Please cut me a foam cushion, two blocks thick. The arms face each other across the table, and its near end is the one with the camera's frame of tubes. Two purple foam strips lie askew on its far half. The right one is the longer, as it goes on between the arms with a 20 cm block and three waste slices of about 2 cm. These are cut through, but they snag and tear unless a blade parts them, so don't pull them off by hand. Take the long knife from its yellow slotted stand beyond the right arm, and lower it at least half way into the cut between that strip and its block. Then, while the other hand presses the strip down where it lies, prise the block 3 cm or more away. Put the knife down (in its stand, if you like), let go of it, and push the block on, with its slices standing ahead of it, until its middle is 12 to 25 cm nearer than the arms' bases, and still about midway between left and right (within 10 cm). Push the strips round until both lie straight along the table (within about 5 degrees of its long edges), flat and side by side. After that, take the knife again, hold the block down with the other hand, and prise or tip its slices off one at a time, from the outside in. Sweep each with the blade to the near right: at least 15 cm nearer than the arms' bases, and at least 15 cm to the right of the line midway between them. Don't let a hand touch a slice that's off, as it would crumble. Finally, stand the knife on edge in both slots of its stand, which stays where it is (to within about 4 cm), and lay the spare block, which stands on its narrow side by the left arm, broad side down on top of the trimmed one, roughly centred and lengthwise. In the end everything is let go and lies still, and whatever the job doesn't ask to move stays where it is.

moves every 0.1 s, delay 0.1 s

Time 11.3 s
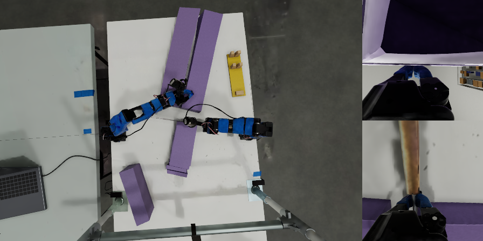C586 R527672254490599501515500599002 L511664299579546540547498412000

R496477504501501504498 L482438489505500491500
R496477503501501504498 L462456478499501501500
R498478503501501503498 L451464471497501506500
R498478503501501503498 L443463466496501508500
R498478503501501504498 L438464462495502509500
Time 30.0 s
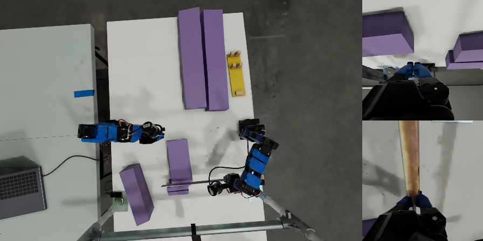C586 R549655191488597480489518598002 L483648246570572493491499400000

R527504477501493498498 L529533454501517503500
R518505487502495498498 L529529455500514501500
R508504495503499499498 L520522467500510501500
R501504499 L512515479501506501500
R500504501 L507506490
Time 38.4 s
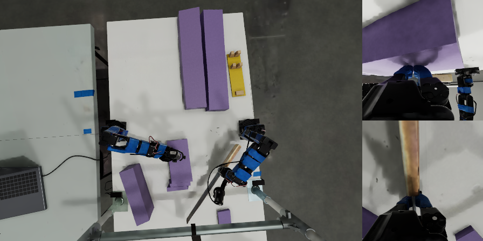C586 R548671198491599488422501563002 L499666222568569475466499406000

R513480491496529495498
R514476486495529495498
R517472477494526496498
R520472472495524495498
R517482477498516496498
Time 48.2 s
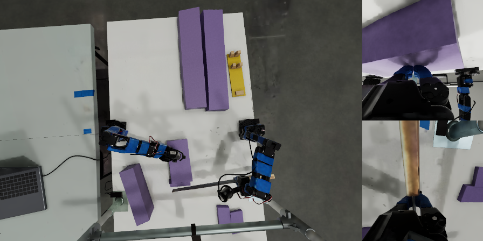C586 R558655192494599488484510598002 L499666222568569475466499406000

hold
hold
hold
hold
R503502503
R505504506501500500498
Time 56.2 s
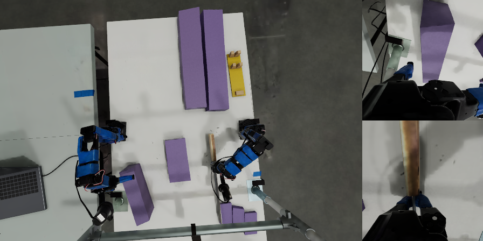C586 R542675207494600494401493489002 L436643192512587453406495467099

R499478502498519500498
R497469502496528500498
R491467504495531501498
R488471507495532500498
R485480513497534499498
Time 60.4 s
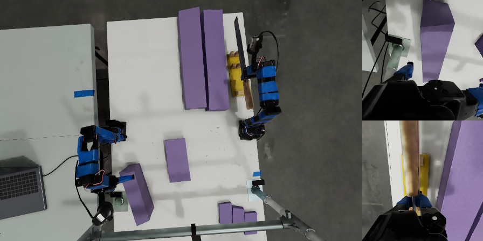C586 R570659312498600508599501513002 L436643192512587452406495467099

R502522498498502500498 L502536496514500503500
R501521499 L503538495512499503500
R501521499 L504533492505500501500
R500521499 L504532492
R500520498 L504531493503500501500
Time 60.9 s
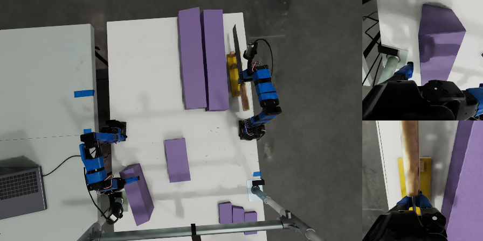C586 R571669311499600506599501511002 L437658187510592461406496466099

R500515499 L503523496503500501500
R500512498 L502517499503500501500
R500507499 L504509501502499500480
R500503499 L505506504503499500480
R500502498 L506504504502500499466
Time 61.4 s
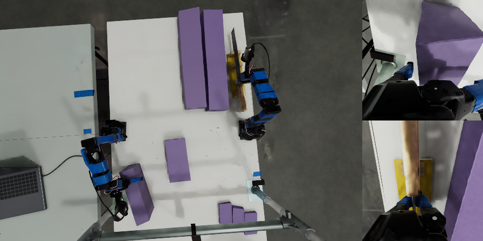C586 R571674311499600507599501511002 L438665185510592462406496466088

R500502498 L507504505502500499477
R500502499 L507504505503499500466
L505506505503500500475
L504505504503500500478
L502505504503500500478
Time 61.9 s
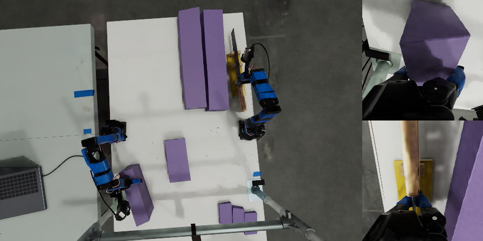C586 R571675311499600506599501511002 L441665185512591461406498465061

L501502506503500500479
L501498507503500500490
L502490509503500500490
L502481512503500500490
L505475514502500499490
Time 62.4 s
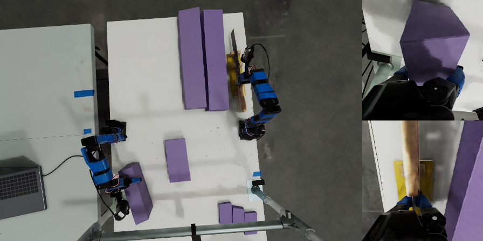C586 R571675311499600506599501511002 L440663188511593466406499466061

L508470514499501497490
L511469516499502495490
L513471518500503495490
L511479513499502496490
L507486508498500497490
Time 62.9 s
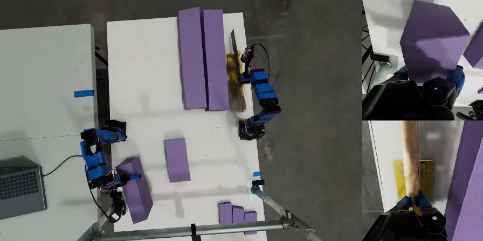C586 R571675311499600506599501511002 L444650196514594469405504470060

L504492504
L503495502
L502497501
L502497501
L502498501
L502498501
L502498501
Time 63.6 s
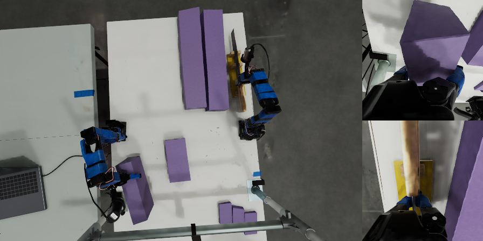C586 R571675311499600506599501511002 L445648198515593468405505470060

hold
hold
hold
hold
R503500501501500500521 L506499504501503497490
R505500501501499500521 L512497508501506494490
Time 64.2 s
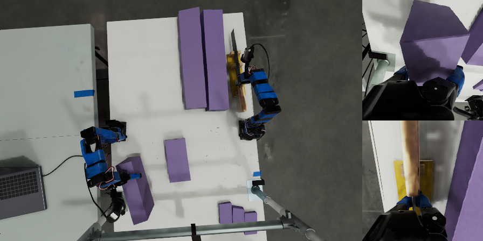C586 R571675311499600507599501510004 L446647198516593467404507471060

R507500500500500500540 L525496518502510488490
R507503498498500500528 L535497527503513481490
R504497498499500500517 L539499530503510477490
R502492498501500500500 L538499529503508475490
R500479497504499500500 L536502528503504474490
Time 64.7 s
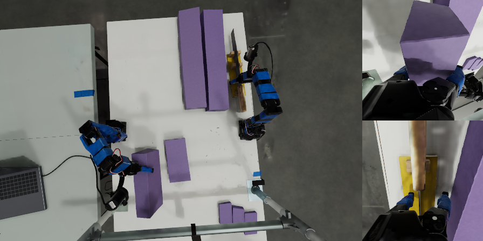C586 R573672313498599513599500510045 L462644209538585464408538492060

R500470496506499500500 L534504527503501473490
R499466497508499500500 L531507525503499474490
R499466497507498500500 L528509523503496475490
R499474499505498500500 L519509516502497483490
R499485498502499500500 L511508510502497491490
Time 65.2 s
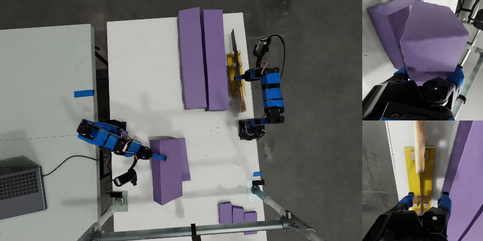C586 R573656313497596527599500511045 L480645221574558466437578495060

R499496497 L504505504501499496490
R499500498 L501506502
R500503497 L500506501
R500503497 L500504500
R500503497 L499505500
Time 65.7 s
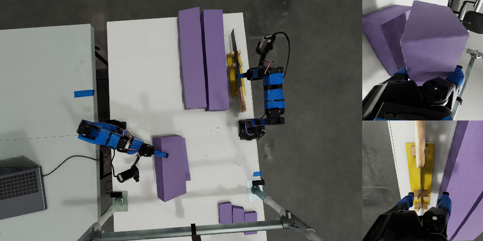C586 R573652313497595530599500511045 L482645223579552468444582494060

R500504497 L499505500
R500503499 L500503500
R500502499
R500502499
hold
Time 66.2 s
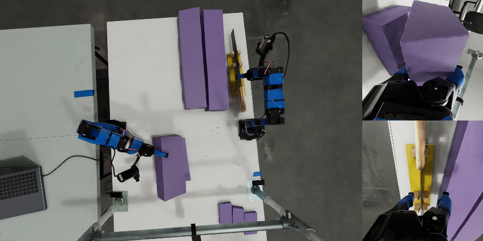C586 R573652312497596529599500511045 L482645223579553468443582494060

hold
hold
hold
L504501500
L509503501500498501490
L519505502500496501490
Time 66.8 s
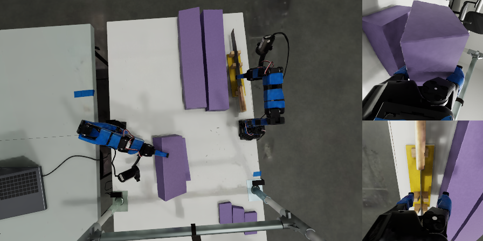C586 R573653312497596528599500511045 L482647223578554469442581494060

L529501502499495498490
L523507502499496499490
L514513501
L507511500
L503507500
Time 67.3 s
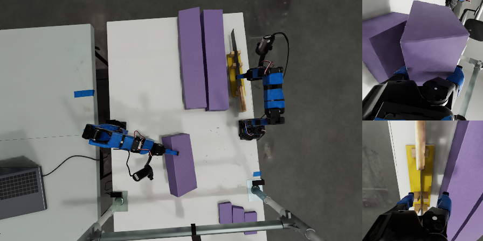C586 R573653312497596528599500511045 L492652224580554473442581491060

L501504500499500500535
L500502500499500500535
L499501500500500500528
L499503501500500502509
L499502501
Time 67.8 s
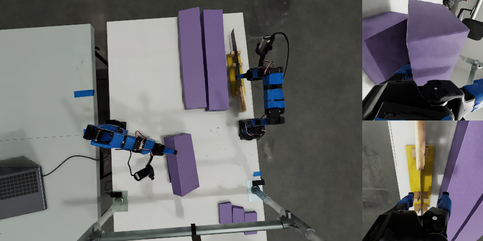C586 R573653312497596528599500511045 L493652223582551473445583490093

L499502501
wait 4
L497502499
L495503499
L489507498500502500507
L484505497500503499507
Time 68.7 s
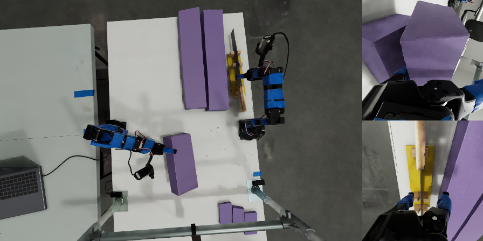C586 R573653312497596528599500511045 L491654224580554473442581491094

L482506496500504499511
L481506494500505499507
L481507494500505499508
L481506494499505498505
L479506494500506499500
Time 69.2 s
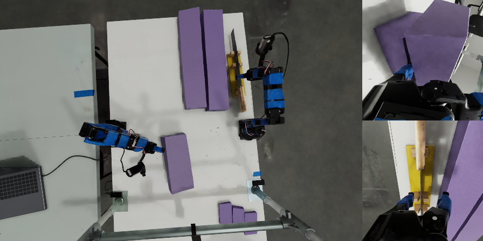C586 R573653312497596528599500511045 L482659224578554469442581494108

L478505494500506500500
L472498494502508504500
L467491493504510508500
L476488494503509505500
L485490495502506502500
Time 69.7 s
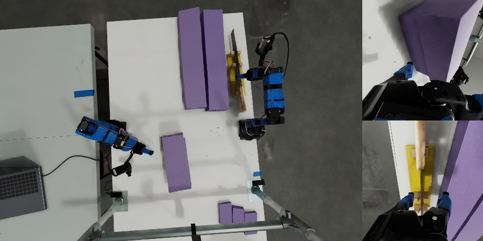C586 R573653312497596528599500511045 L468659222569562463435576505110

L493493496500504500500
L499494497
L500496497
L499496497
L499497498
L500497498
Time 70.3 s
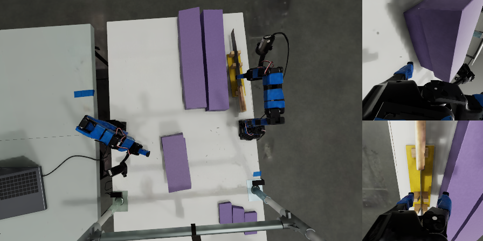C586 R573653312497596528599500511045 L465658221566564461434574509110

L500498498
L500498499
hold
hold
hold
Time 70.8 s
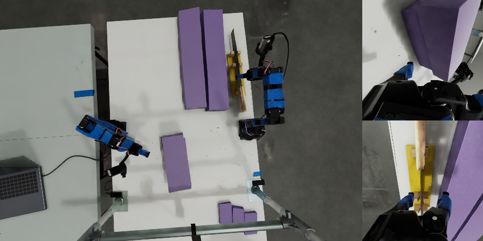C586 R573653312497596528599500511045 L466657221567563460435575509110

hold
hold
hold
hold
hold
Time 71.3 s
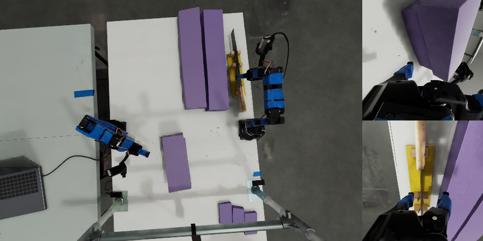C586 R573653312497596528599500511045 L466657221567563460435575509110

hold
hold
hold
hold
hold
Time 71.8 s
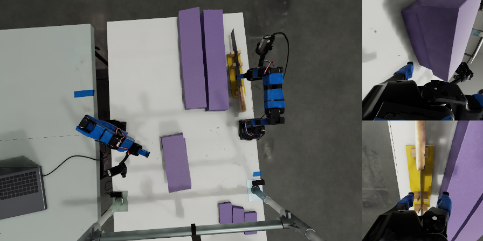C586 R573653312497596528599500511045 L466657221567563460435575509110

done
